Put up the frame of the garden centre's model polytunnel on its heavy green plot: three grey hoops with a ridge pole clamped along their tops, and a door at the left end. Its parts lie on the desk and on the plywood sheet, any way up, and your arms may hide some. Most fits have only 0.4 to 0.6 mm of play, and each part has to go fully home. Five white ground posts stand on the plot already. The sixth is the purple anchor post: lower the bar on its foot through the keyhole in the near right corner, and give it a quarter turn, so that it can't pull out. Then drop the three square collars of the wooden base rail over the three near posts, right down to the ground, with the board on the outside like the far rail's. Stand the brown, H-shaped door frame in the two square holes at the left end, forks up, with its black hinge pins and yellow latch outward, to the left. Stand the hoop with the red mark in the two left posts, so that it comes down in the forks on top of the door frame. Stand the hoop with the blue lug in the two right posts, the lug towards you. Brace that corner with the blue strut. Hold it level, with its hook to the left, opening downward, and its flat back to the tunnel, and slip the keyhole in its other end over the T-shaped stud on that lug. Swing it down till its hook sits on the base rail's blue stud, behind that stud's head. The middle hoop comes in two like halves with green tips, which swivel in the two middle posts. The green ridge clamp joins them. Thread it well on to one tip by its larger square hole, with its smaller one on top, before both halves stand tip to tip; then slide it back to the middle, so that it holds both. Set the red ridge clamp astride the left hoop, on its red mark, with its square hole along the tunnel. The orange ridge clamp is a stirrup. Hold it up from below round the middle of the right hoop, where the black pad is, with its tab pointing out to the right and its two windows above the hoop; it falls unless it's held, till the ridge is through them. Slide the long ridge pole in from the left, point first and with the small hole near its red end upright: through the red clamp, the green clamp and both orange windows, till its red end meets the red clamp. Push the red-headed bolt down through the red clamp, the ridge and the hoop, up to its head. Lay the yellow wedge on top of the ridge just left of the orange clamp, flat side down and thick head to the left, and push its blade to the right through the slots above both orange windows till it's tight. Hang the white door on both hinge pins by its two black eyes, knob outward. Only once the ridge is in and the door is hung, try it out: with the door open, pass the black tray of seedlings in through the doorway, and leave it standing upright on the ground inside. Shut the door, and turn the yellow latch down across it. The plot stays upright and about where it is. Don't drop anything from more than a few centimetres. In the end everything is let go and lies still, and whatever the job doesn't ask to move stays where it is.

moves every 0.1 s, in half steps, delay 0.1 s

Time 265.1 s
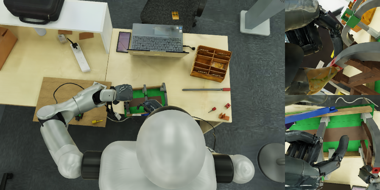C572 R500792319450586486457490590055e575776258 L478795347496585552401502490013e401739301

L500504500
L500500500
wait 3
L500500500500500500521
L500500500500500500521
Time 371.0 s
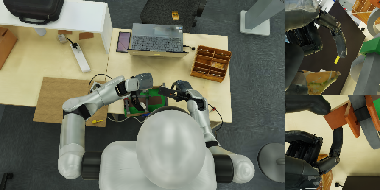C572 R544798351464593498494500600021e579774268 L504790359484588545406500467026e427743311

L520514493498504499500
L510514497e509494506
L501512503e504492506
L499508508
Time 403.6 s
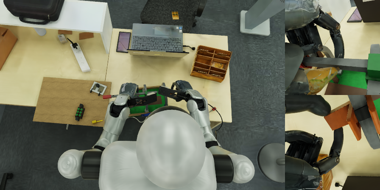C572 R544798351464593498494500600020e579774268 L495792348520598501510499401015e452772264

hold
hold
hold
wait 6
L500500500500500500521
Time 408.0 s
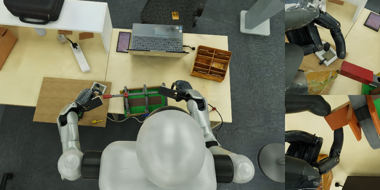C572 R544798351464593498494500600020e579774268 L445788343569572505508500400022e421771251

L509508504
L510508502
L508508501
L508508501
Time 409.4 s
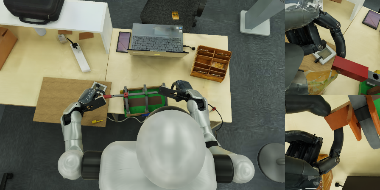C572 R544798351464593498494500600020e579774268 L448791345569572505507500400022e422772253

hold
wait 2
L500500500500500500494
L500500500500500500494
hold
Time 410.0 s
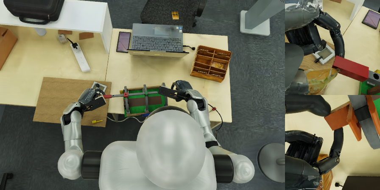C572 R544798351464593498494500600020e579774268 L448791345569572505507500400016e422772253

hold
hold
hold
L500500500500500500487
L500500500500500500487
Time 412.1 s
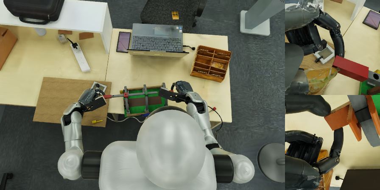C572 R544798351464593507494490599020e581775265 L448791344569572506508500400015e423772252

hold
hold
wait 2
L504498500
L509498499
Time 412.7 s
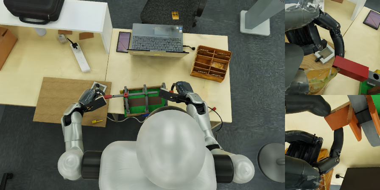C572 R544798351464593509494488599020e582776264 L449791344569572506509500400015e423772252

L513498501
L513500501
L513498501
L514498501
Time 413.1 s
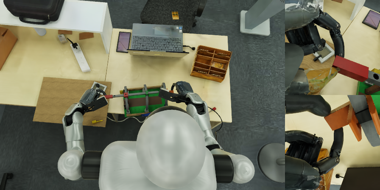C572 R544798351464593509494488599020e582776264 L450791344569572506509500400015e424772251

L514498501
L514498501
L514498503
L512498503
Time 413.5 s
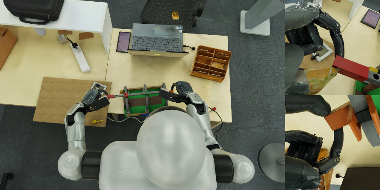C572 R544798351464593509494488599020e582776264 L453791344569572506509500400015e426772251

L512498503
L512498503
L513498501
L513498501
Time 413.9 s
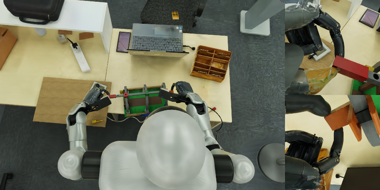C572 R544798351464593509494488599020e582776264 L455791345569572506509500400015e427773252

L514498501
L514498501
L510498502
L510498502
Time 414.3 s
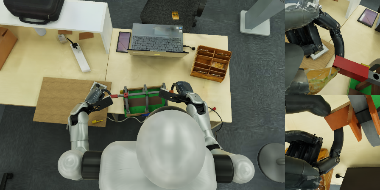C572 R544798351464593509494488599020e582776264 L457791345569572506509500400015e428773252

L512498503
L514498501
L516498502
L519498501
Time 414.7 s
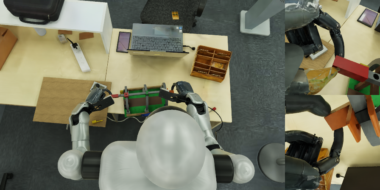C572 R544798351464593509495488599020e582776264 L458791345569572507510500400015e429773252

L516498502
L517498500
L500500500500500500490
L500500500
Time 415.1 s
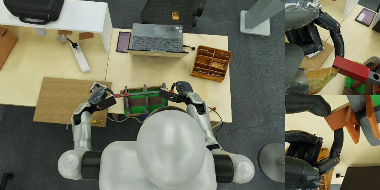C572 R544798351464593509494488599020e582776264 L461791345569572507510500400015e431773252

hold
hold
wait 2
R502500501501500496490
R502500501500500494490
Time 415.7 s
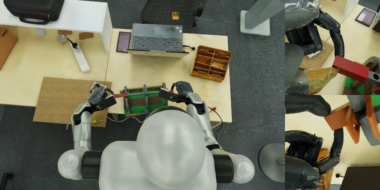C572 R544798351464593509494488599020e582776264 L461791345569572507510500400015e431773252

R504500501500500494490
R504500501501500492490
L502500501
L506500500
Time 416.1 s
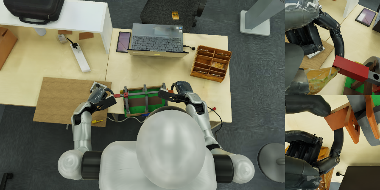C572 R544798351467594510494488599020e582776264 L461791345569572507510500400015e431773252

R504502500 L508500501
L509500499
L509500499
L511500500
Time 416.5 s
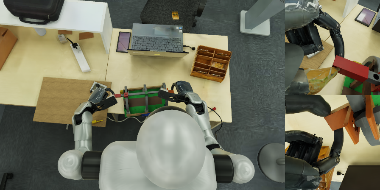C572 R544798351468594510494487599020e582776264 L462791345569572507510500401015e431773252

L511500500
L511498500
L510500502
L513500501
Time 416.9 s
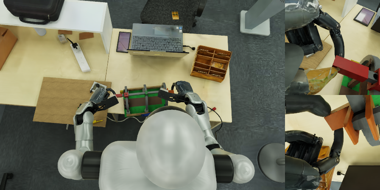C572 R544798351468594510494487599020e582776264 L463791345569572507510500401015e432773252

L513498501
L513500501
L514500501
L514500501
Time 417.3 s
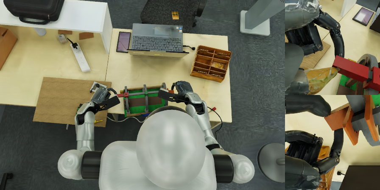C572 R544798351468594510494487599020e582776264 L465791346568573507510500401015e433773252

L511498500
L500500500
L500500500
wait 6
L501500498
R501500498 L501500496
hold
hold
hold
hold
L501500498500498500507
hold
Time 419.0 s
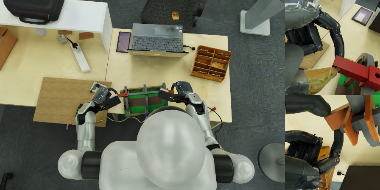C572 R544798351468594510494487599020e582776264 L466791346569572507510500401015e434773252

hold
hold
hold
L499500502500500500514
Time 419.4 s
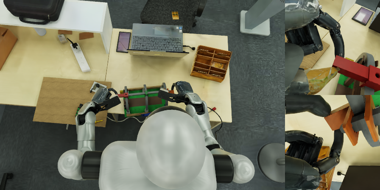C572 R544798351468594510494487599020e582776264 L466791345569572507511500401015e434773252

hold
L500500500500500500494
L497500501500500500490
L497500501499500502495
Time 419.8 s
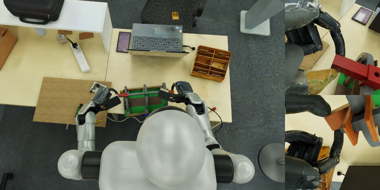C572 R544798351468594510493487599020e582776264 L466791345569572507510500401018e434773252

hold
hold
hold
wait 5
L500500500500500500520
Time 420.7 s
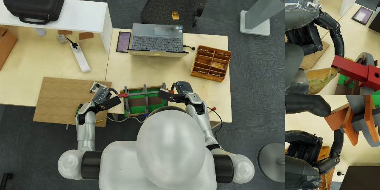C572 R544798351468594510493487599020e582776264 L466791345568573507510500401016e434773252

L500500500500500500520
L500500500500500500511
hold
hold
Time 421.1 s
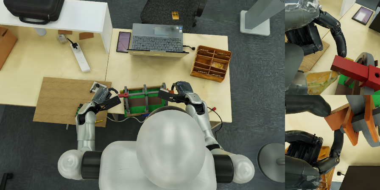C572 R544798351468594510493487599020e582776264 L466791345568573507510500401026e434773252

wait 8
R500500500500500500507
hold
hold
hold
hold
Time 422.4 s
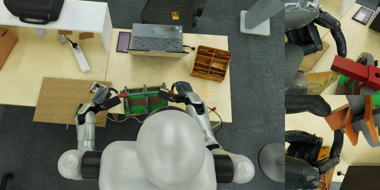C572 R544798351468594510493487599020e582776264 L466791345568573507510500401026e434773252

R500500500500500500514
hold
R500500500500500500493
R499498502500500500488
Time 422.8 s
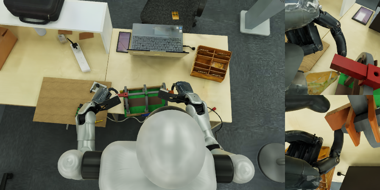C572 R544798351469594510493488599026e582776264 L466791345568573507510500401027e434773252

R500498500500500500495
hold
hold
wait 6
R500500500500500500523
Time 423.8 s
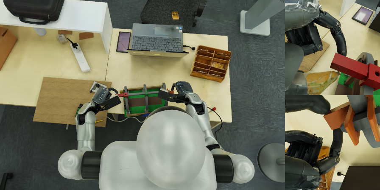C572 R544798351469594510493488599022e582776264 L466791345568573507510500401027e434773252

R500500500500500500523
R499500502500500500512
R499498502
hold
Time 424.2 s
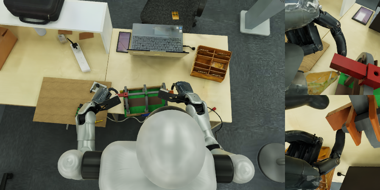C572 R544798351469595509493488599035e582776264 L466791345568573507510500401027e434773252

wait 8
R500474500 L498498499
R501448498 L496496499
R545466490502494484494 L494494500
R592502479501486466494 L494494500
R623530471496482455500 L494494500
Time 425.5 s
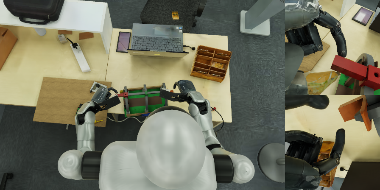C572 R550792349476597508489489599035e586775265 L465790345568573507510500401027e434773252

R625538468495482453500e601490484 L494494500503500499500
R625548468495484453500e602482480 L494494500
R619554465496482455500 L493494497
R620560468497482454500 L493494497
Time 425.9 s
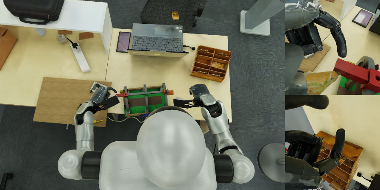C572 R575800343507600505475497597035e606773262 L464789345569572508510501401027e433773252

R618568467494484455500 L490492498
R614572468494484457500 L490490498
R612574467493484458500 L490490498
R596568469493486463500e558460495 L490492498
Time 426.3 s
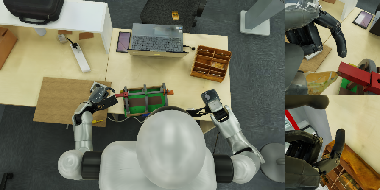C572 R598813338536593505465509593035e622766258 L462787345569572508510501401027e432773252

R581560474495488470500e546464503 L488492497
R548532489498494484500 L492494499
R519510495498500493500
hold
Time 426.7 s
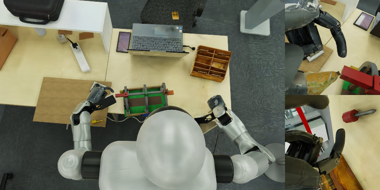C572 R611823334551586505461518591035e630761258 L461786345569572508510501401027e432773252

hold
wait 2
R497506503500498500500
R493510506
R493514506502498501500
